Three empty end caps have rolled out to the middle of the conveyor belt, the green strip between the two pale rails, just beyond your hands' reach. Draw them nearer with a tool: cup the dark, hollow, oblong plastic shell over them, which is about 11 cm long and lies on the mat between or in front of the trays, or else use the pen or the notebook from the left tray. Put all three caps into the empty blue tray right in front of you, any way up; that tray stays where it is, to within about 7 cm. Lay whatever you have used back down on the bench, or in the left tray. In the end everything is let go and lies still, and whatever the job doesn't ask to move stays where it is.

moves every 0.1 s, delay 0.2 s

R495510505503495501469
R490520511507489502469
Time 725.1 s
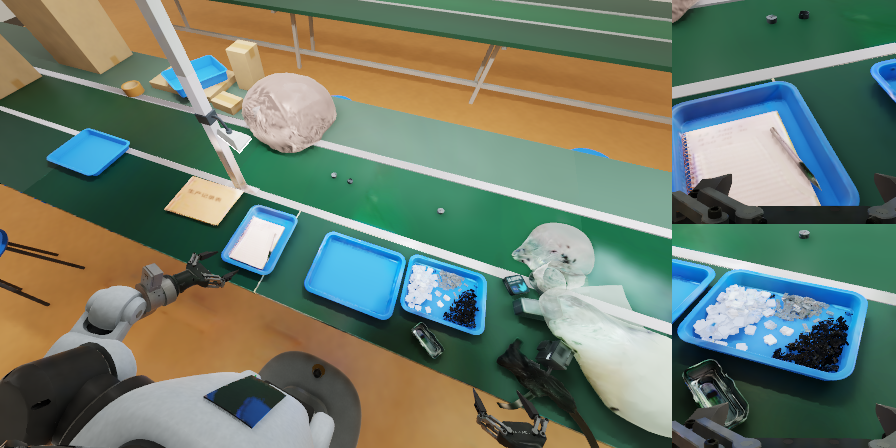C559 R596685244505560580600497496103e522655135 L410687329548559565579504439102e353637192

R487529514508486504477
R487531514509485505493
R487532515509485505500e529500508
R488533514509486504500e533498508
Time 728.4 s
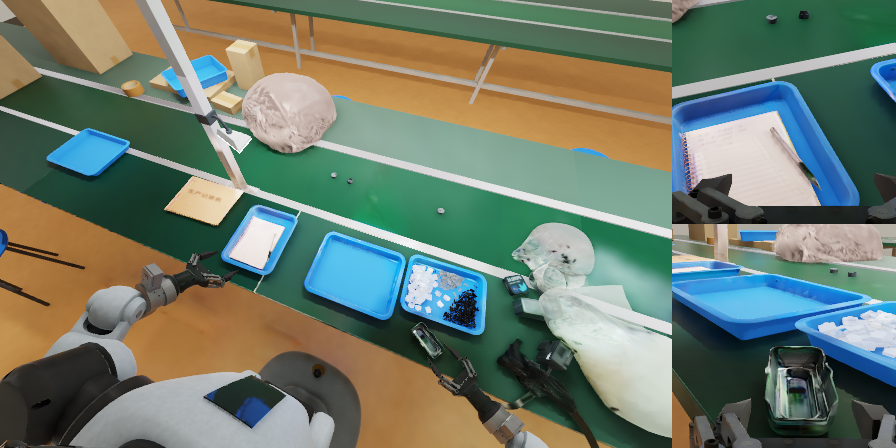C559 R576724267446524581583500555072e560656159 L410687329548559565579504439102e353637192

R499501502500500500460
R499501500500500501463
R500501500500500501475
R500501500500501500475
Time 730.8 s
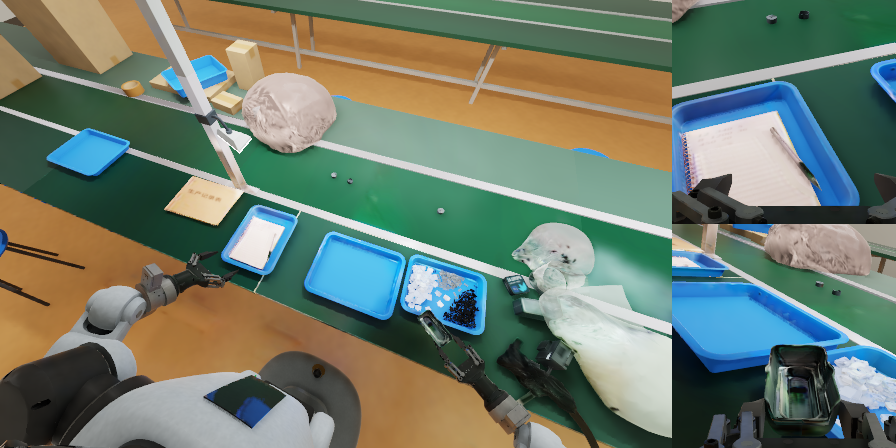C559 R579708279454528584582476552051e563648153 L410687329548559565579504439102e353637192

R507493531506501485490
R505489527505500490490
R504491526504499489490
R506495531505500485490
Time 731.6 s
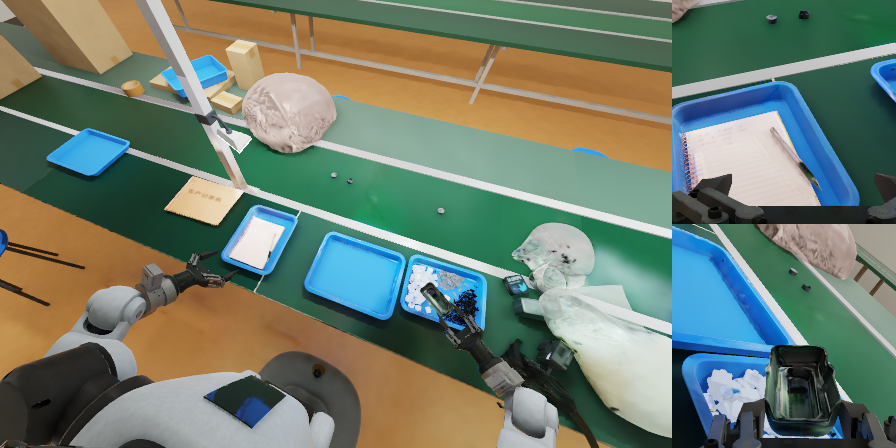C559 R583704297464532588569445548051e561657161 L410687329548559565579504439102e353637192

R502493526503499489490
R506496531503499485490
R502493525504499489490
R503495525503499489490
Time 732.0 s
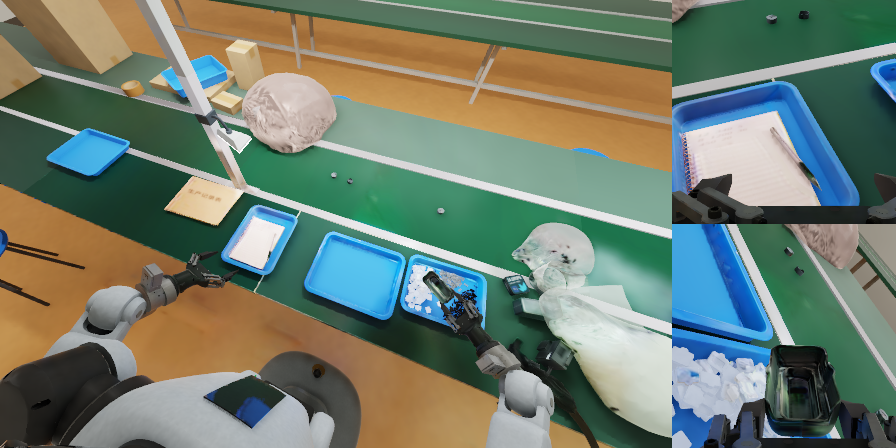C559 R586702310472535589554429545051e561661168 L410687329548559565579504439102e353637192

R505498531502499485490
R503495526502499489490
R504497526502499489490
R507499531502499484490
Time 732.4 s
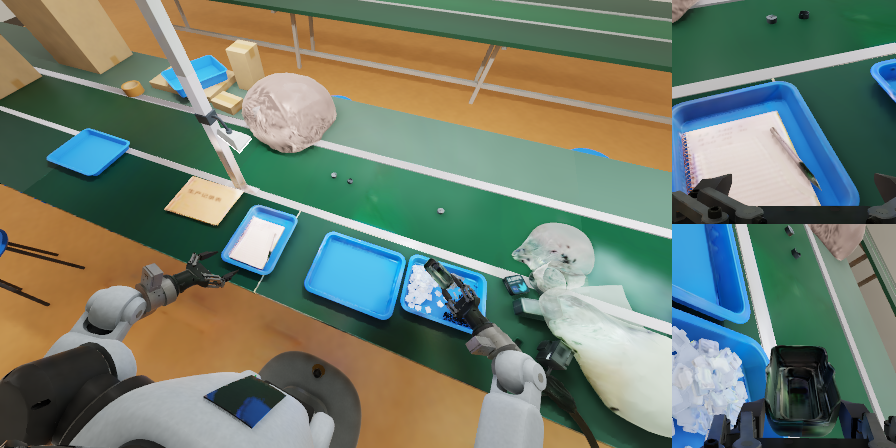C559 R588701319476536590542420543051e561663175 L410687329548559565579504439102e353637192

R503497525502499489490e507499515
R503498525501499489490e509497516
R508502530500499484490
R504498525501499489490
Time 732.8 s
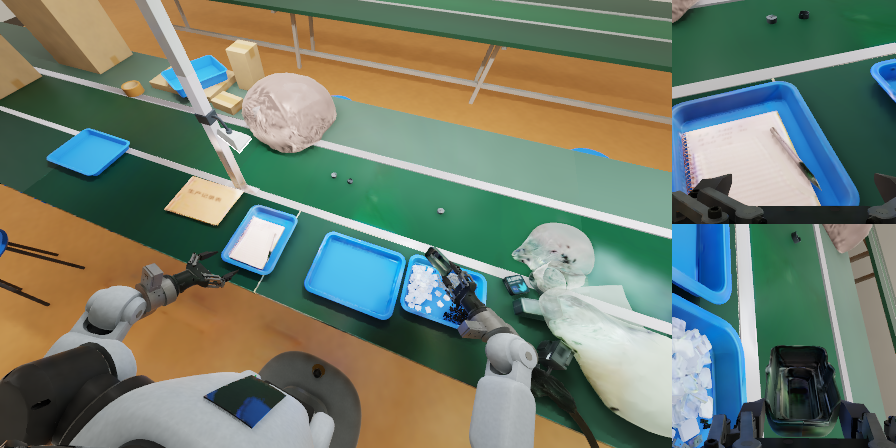C559 R590700329482537591526412541051e563664182 L410687329548559565579504439102e353637192

R504499525501499489490
R508502531500499484490
R502500524500499490490
R503500523500499489490e507496518
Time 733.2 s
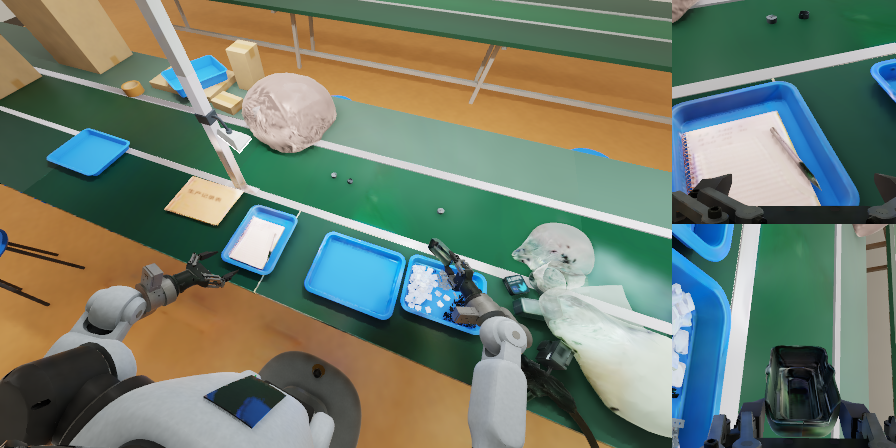C559 R594701340489540591506409541051e565664190 L410687329548559565579504439102e353637192

R508503529499499483490e508495523
R506502535499497481490
R506502535499497481490
R506504533498498481490
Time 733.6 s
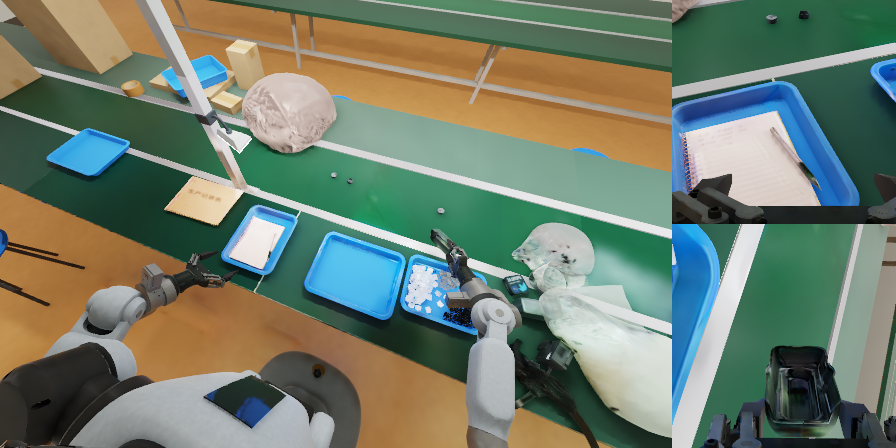C559 R596701351497541591486410541051e567663199 L410687329548559565579504439102e353637192

R505504532497498481490
R505504531497498481490
R506503531497498481490
R505504529496497482490
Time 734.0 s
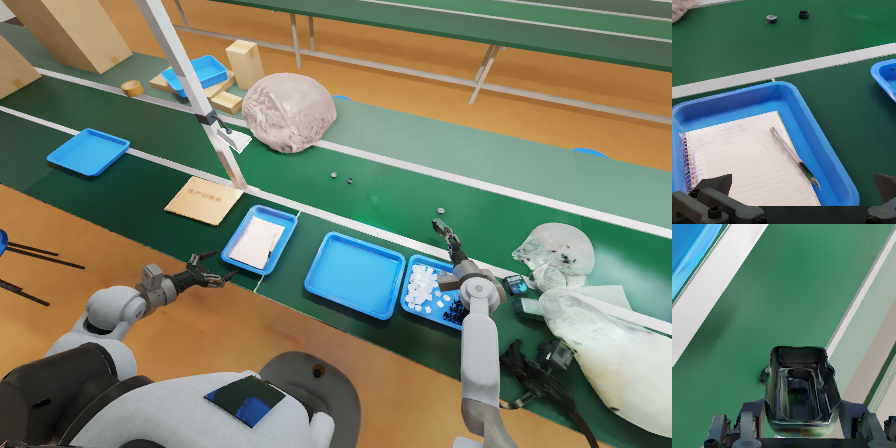C559 R600702364506544590460419542051e568661211 L410687329548559565579504439102e353637192

R505504529496497482490
R506504527495498481490
R505505526494497481490
R505505525494497481490
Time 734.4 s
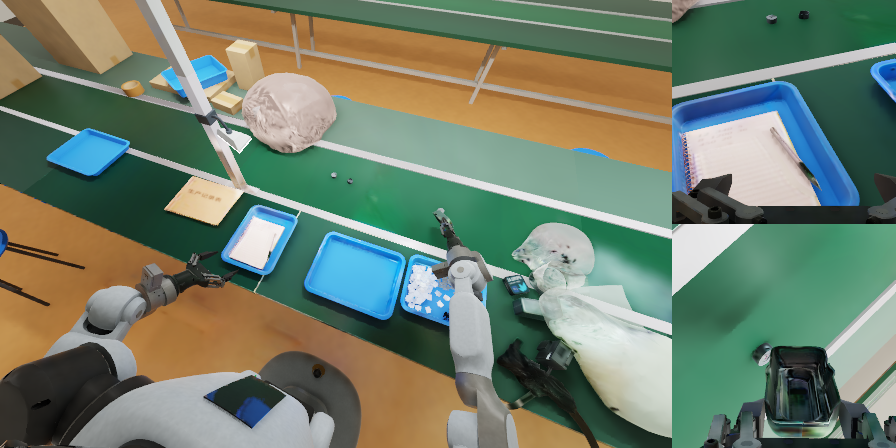C559 R602704375516545588438435544051e568658223 L410687329548559565579504439102e353637192

R506504524494498482490
R504505522493498482490
R505503519494498484490
R503503512496498489490
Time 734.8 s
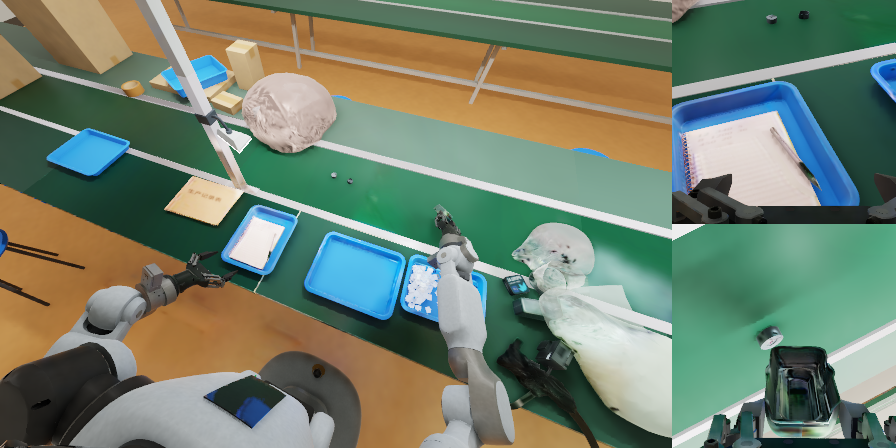C559 R605705386526547585420462546051e566653235 L410687329548559565579504439102e353637192

R504503509496499490490
R503502509495499489490
R501500510495498490490
R502500507496499492490
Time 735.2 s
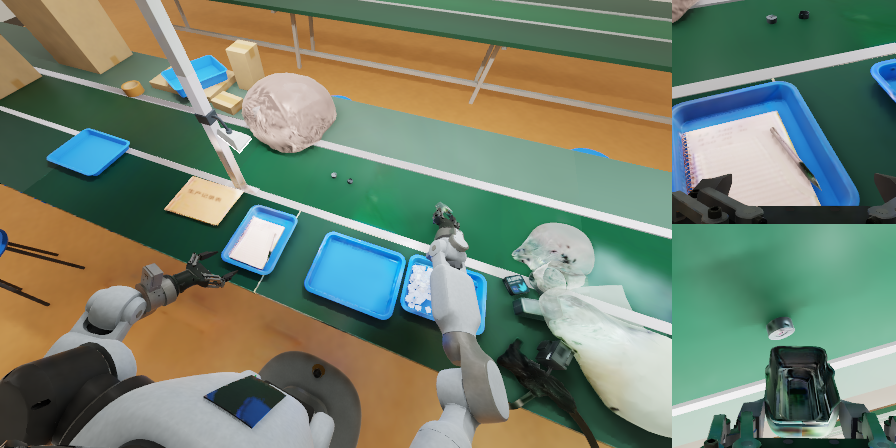C559 R606706390531547583415476546051e565651242 L410687329548559565579504439102e353637192

R503502505496499493490
R501502505496499492490
R502500506496499492490
R501500506496499492490
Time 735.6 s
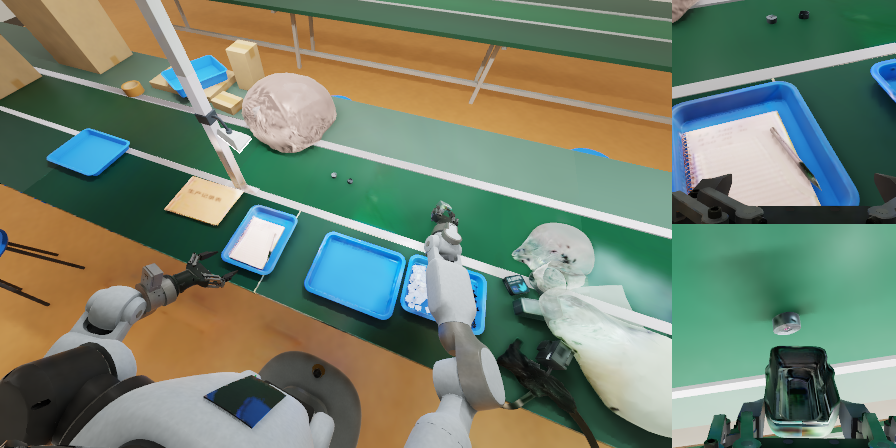C559 R607707392535547581412488545051e563648247 L410687329548559565579504439102e353637192

R502500505497499493490
R501501502498499496490
hold
hold
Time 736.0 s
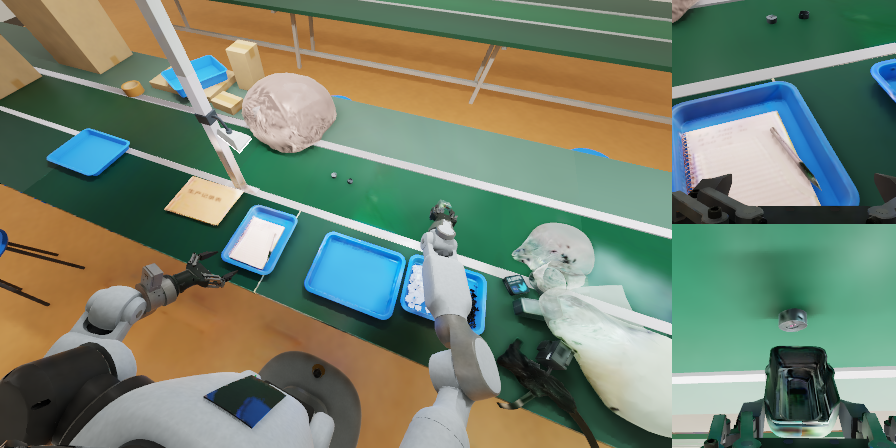C559 R607707394538547579410498544051e561647250 L410687329548559565579504439102e353637192

hold
hold
hold
hold
hold
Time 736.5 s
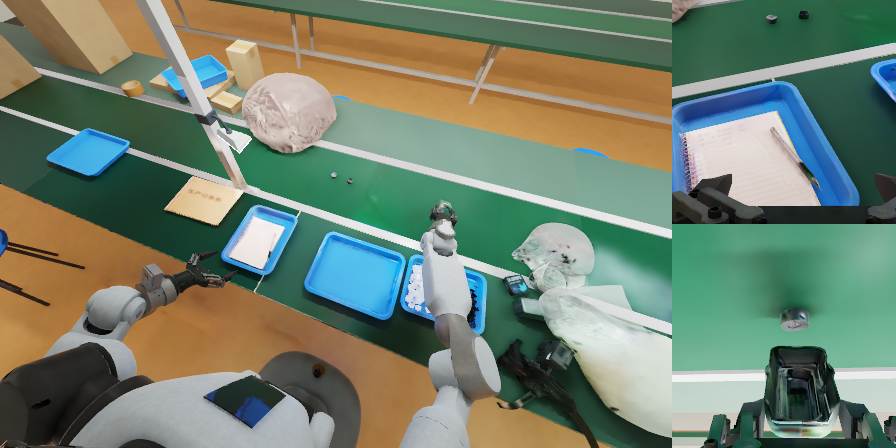C559 R607707394538547579410500544051e561646251 L410687329548559565579504439102e353637192

R504504507
R508509513
R507514509
R506518502
R499514489
R492505479
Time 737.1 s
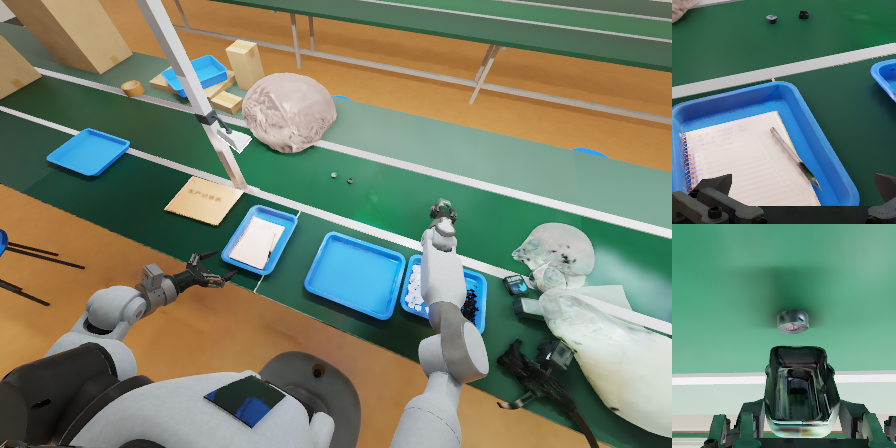C559 R609711398538547580410499543051e557644256 L410687329548559565579504439102e353637192

R485501474
R480500474
R479498474
R480499473
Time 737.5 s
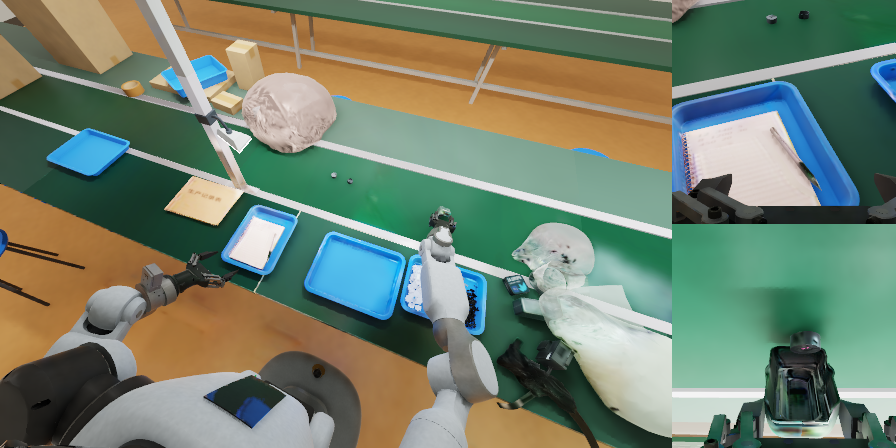C559 R607713389540548578411501545051e562649247 L410687329548559565579504439102e353637192

R481499473
R482500474
R488500483
R490499486
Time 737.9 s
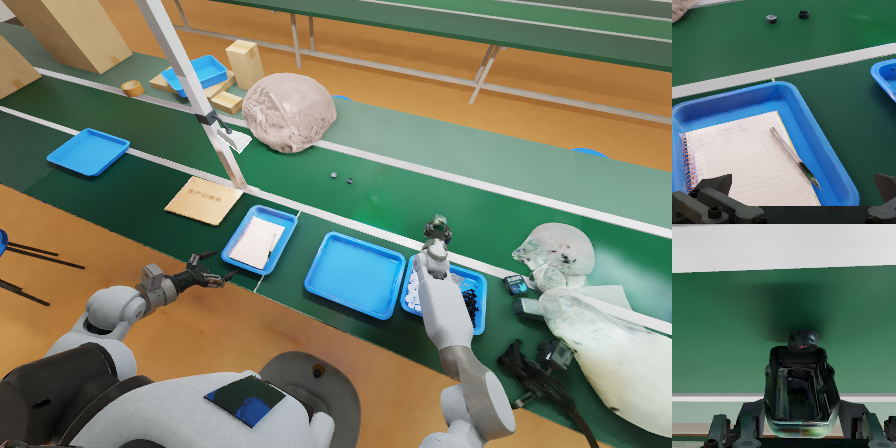C559 R601713378539548579410501544051e567654233 L410687329548559565579504439102e353637192

R491499486
R492501486
R495494493
R499487499
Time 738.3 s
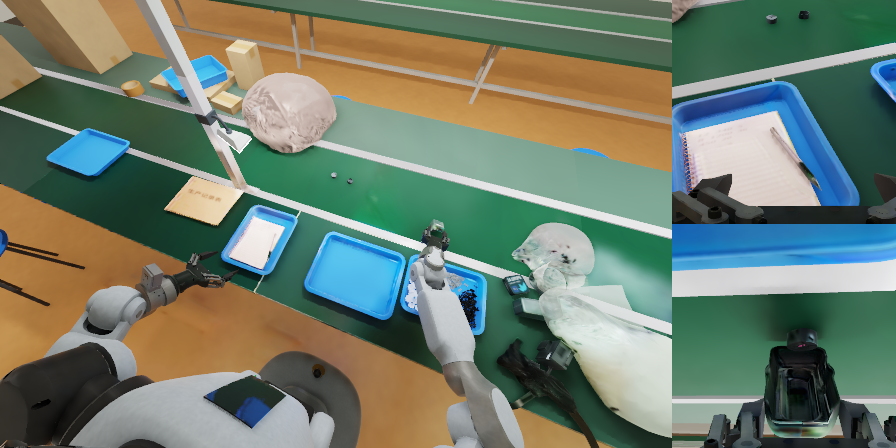C559 R597713372539547579410500544051e569655227 L410687329548559565579504439102e353637192

R501484502
R501484502
R500490501
R501495501
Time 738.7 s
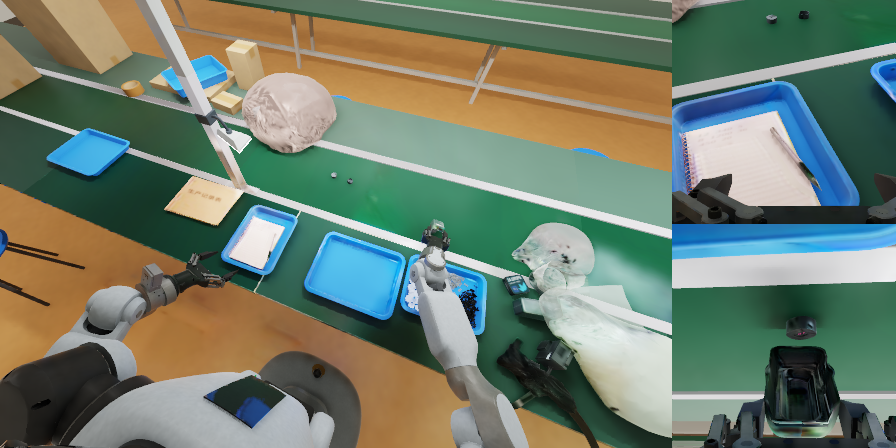C559 R596709371538548579410500544051e570655225 L410687329548559565579504439102e353637192

hold
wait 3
R489499507
R476500515
R465500521
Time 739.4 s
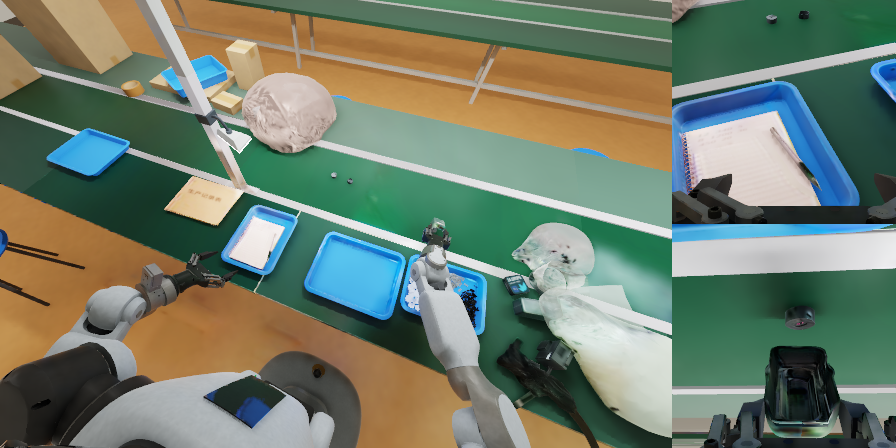C559 R596707372539548579410500544051e570655225 L410687329548559565579504439102e353637192

R465501520500498500490
R467501520
R479501513
R478501513
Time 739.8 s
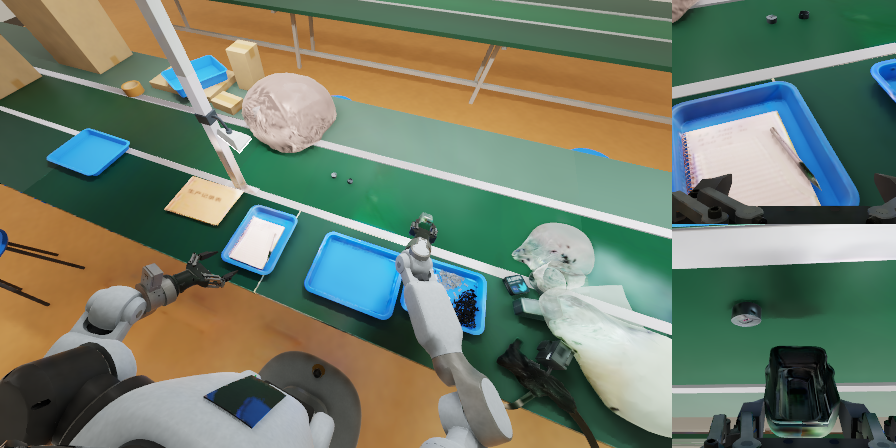C559 R584707379538547579410500543051e565657232 L410687329548559565579504439102e353637192

R476501515500499500490
R464501521
R477501514
R478500514
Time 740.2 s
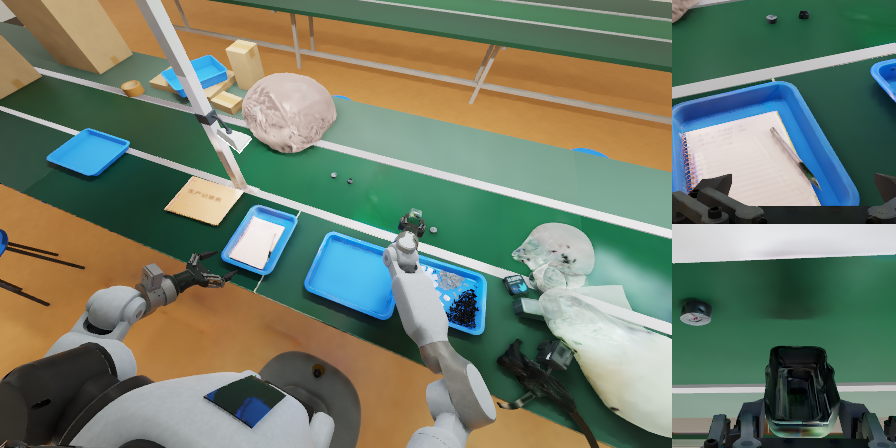C559 R574708385537548580409499542051e560657238 L410687329548559565579504439102e353637192

R476500516500499499490
R465499521
R477500513
R478500513
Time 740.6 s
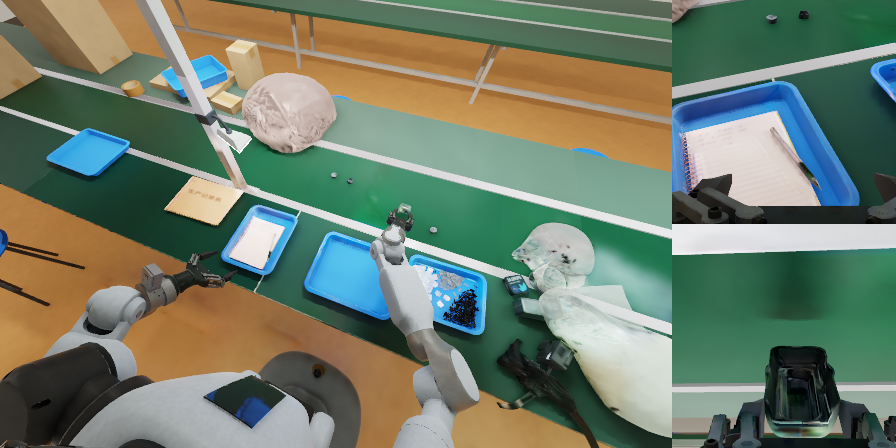C559 R564708391536548580409499541051e554658244 L410687329548559565579504439102e353637192

R475501516500499500490e487492520
R465500521e484490524
R479499514
R479505513
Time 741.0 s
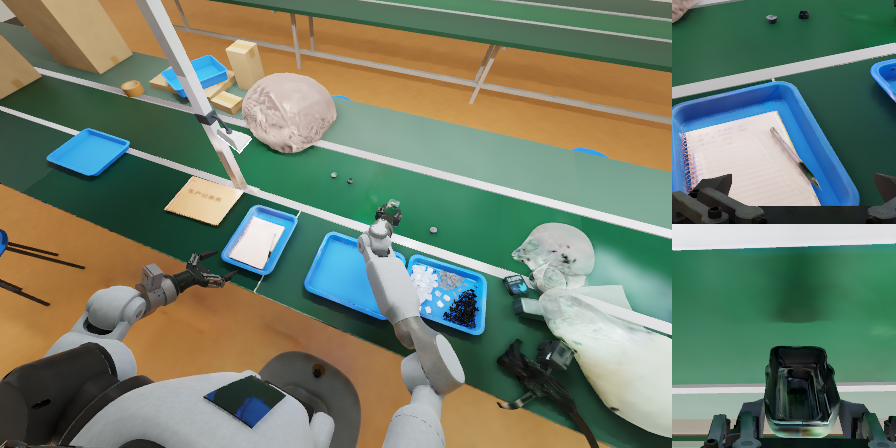C559 R554708397535548581408499540051e548656251 L410687329548559565579504439102e353637192

R476512515500499499490
R475510514
R487515503
R496519495e497500502
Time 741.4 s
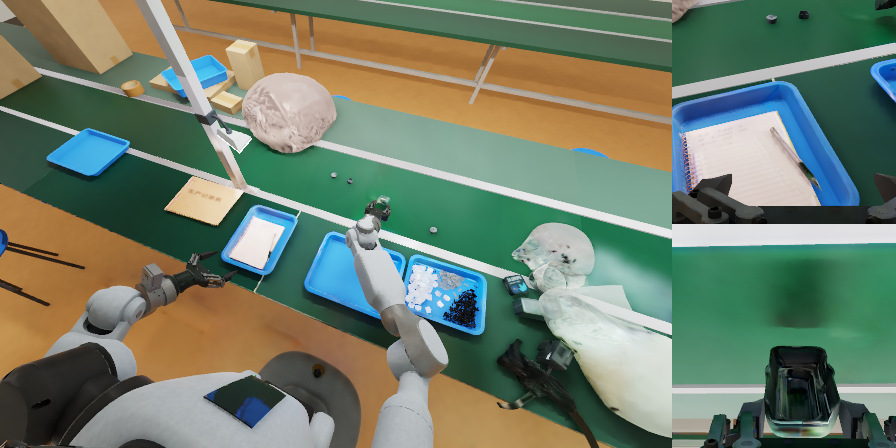C559 R543711404533548581408499538051e541655258 L410687329548559565579504439102e353637192

R494523488e502502497
R494518487
R496514490
R496516490
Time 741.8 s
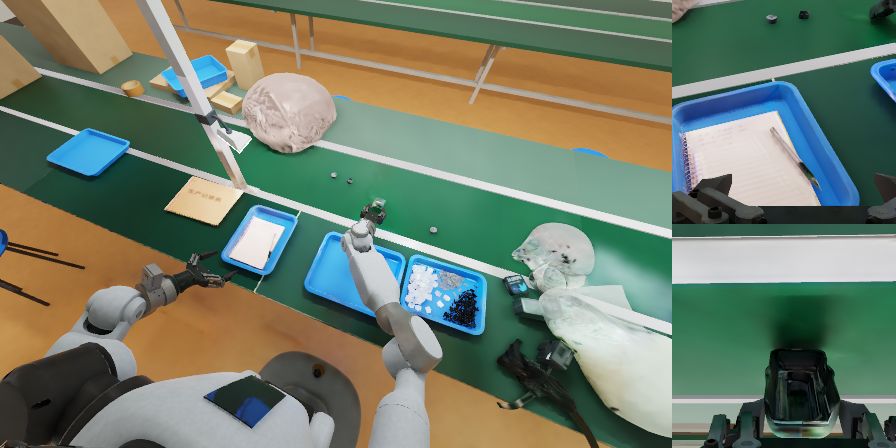C559 R541715402534546582408499539051e539655259 L410687329548559565579504439102e353637192

R496515490
R496517489
R497513492
R497512493e503499500
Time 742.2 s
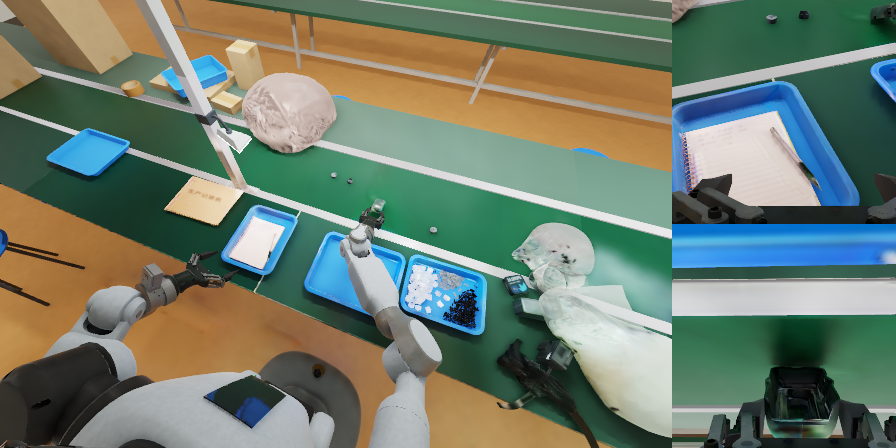C559 R540720399534546582408499539051e539656257 L410687329548559565579504439102e353637192

R497511494e503498500
R498510494
R498510495
R498511494
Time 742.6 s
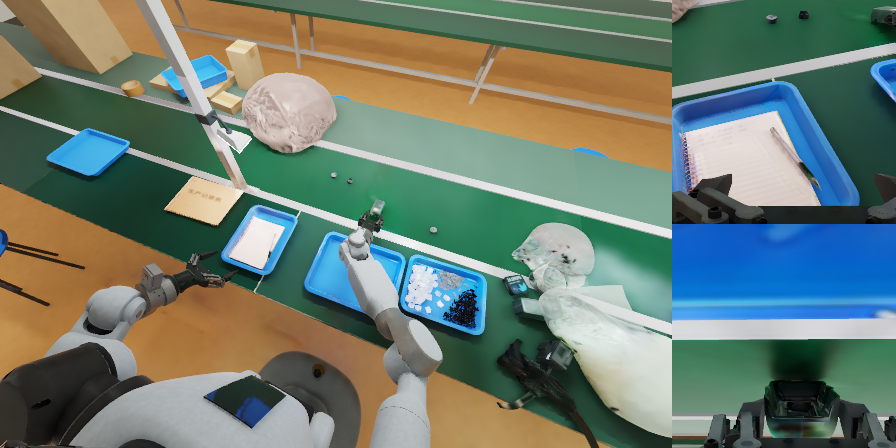C559 R540722397534546582408499538051e540656257 L410687329548559565579504439102e353637192

R498512494
R498513493
R498511494498500500515
R498510495498500500515
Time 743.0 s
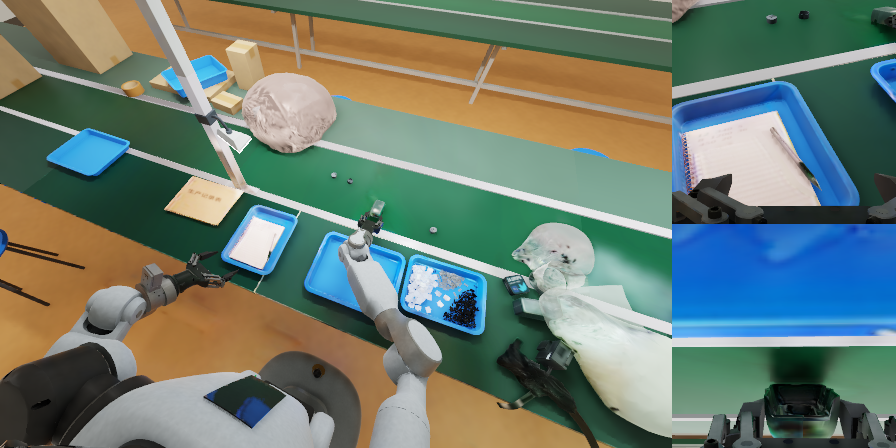C559 R539723397534546582408499539051e539657256 L410687329548559565579504439102e353637192

R499507496499500500512
R498502499
R497502499
R498501499
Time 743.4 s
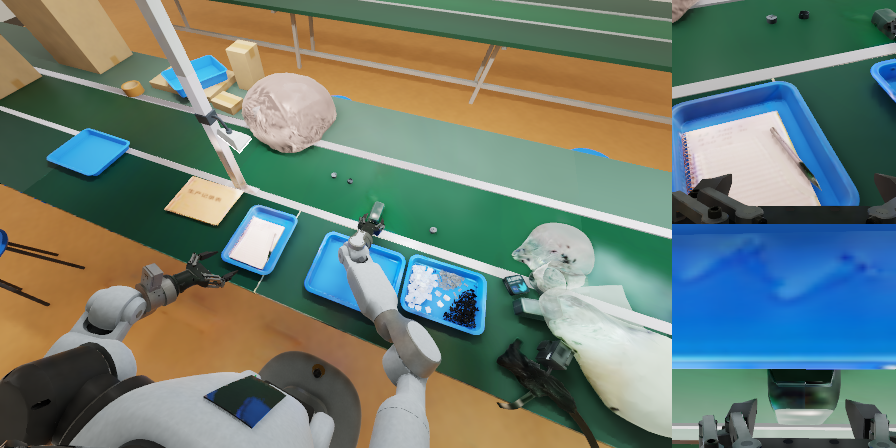C559 R540725396534547581408500539064e539657256 L410687329548559565579504439102e353637192

R498501499
hold
hold
hold
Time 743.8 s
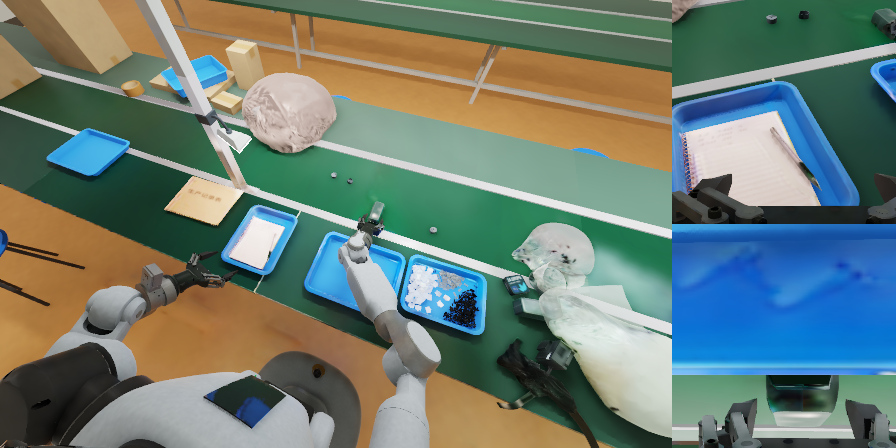C559 R539726395534547581408500539064e540657256 L410687329548559565579504439102e353637192

hold
R499486498498500501500
R498473495495500502500
R512470495495500503490
R525478493496500504490
R529488491496501502492
R529495492496501502500
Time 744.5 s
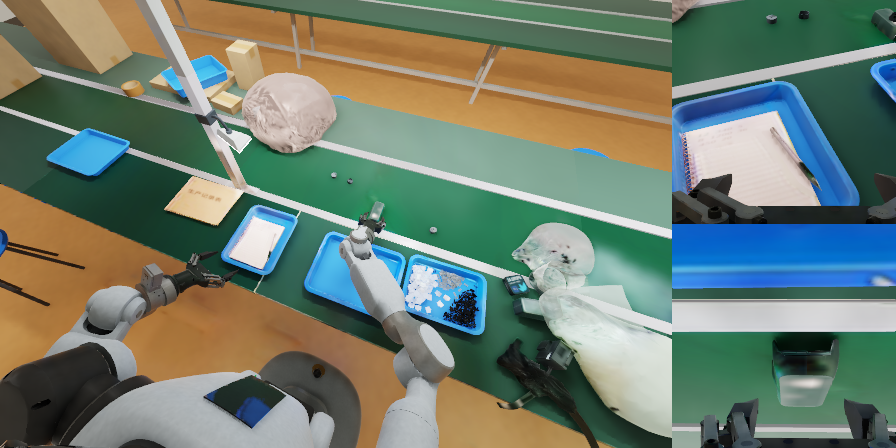C559 R543718392532555577408499539057e547655253 L410687329548559565579504439102e353637192

R530500493497501502500
R539502491497502502500e521489494
R527502493497501501500e516490497
R527500494497500500500
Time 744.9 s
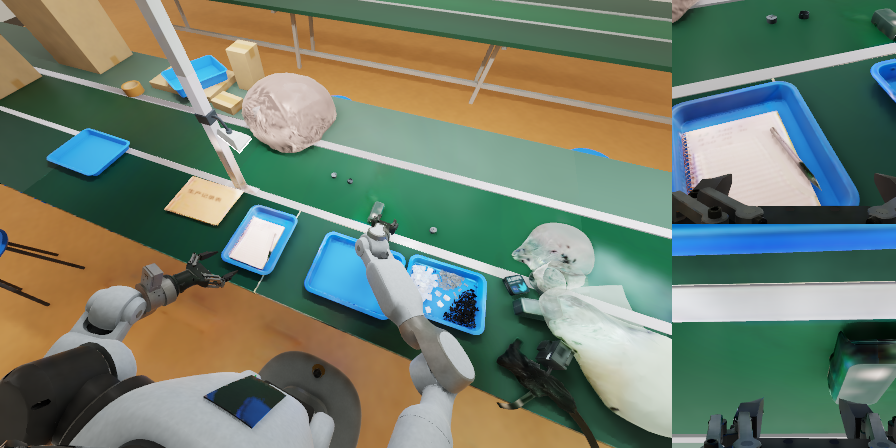C559 R553718389532560574408499540055e554653251 L410687329548559565579504439102e353637192

R528504492496500502500
R539504490496502502500
R529501494
R527502494498501501500
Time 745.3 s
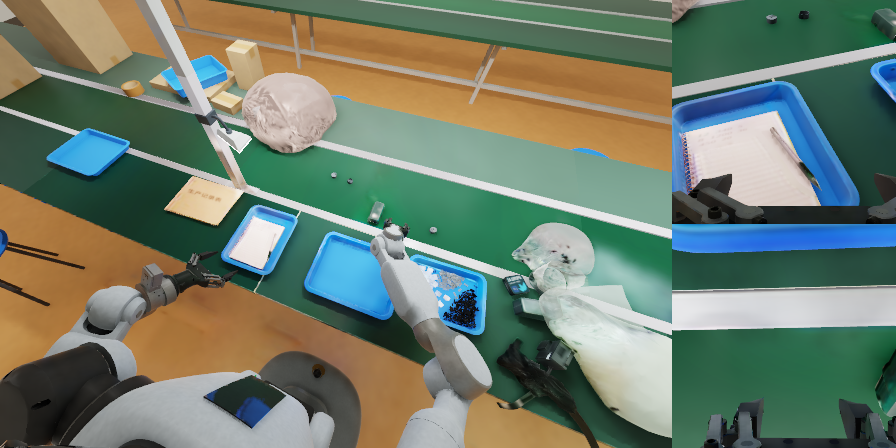C559 R564720385531564570409499541055e560650248 L410687329548559565579504439102e353637192

R530504492496501502500
R541504489496502501500
R530501493498501501500
R528503493497501501500
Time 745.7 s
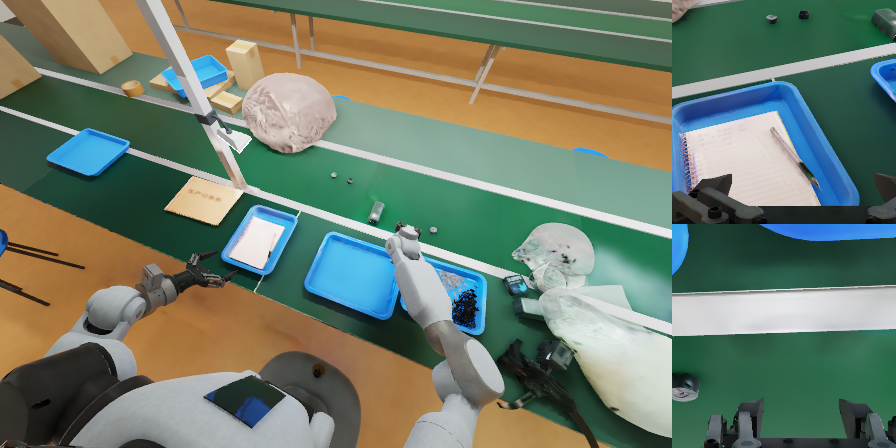C559 R575722382530568567409499542055e564648247 L410687329548559565579504439102e353637192

R527502493496501502500
R531501492497502501500
R526501494498502501500
R517502496
